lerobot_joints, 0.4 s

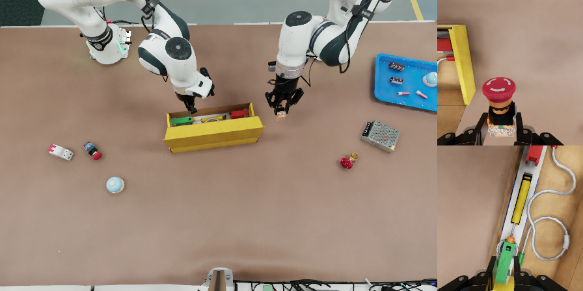R joints 10 18 39 -120 -15 131 -55, 378 -102 136, -3 -1 -100, 92 40 -3, 25. L joints -43 -6 5 -148 31 153 108, 406 250 163, 31 5 -95, -14 99 0, 38. Camera 875 20 1044, -35 -1 -94, 0 100 -1
{"right_j1.pos": 10.2, "right_j2.pos": 18.3, "right_j3.pos": 38.6, "right_j4.pos": -119.5, "right_j5.pos": -15.4, "right_j6.pos": 131.1, "right_j7.pos": -54.6, "right_grip.pos": 27, "left_j1.pos": -43.3, "left_j2.pos": -6.4, "left_j3.pos": 5.4, "left_j4.pos": -148.4, "left_j5.pos": 31.3, "left_j6.pos": 153.0, "left_j7.pos": 108.0, "left_grip.pos": 43}

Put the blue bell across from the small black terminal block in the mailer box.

{"right_j1.pos": -2.5, "right_j2.pos": 3.0, "right_j3.pos": 38.5, "right_j4.pos": -136.7, "right_j5.pos": -2.3, "right_j6.pos": 138.3, "right_j7.pos": -75.0, "right_grip.pos": 26, "left_j1.pos": -47.7, "left_j2.pos": 12.6, "left_j3.pos": 1.6, "left_j4.pos": -128.7, "left_j5.pos": 30.2, "left_j6.pos": 150.2, "left_j7.pos": 101.7, "left_grip.pos": 0}
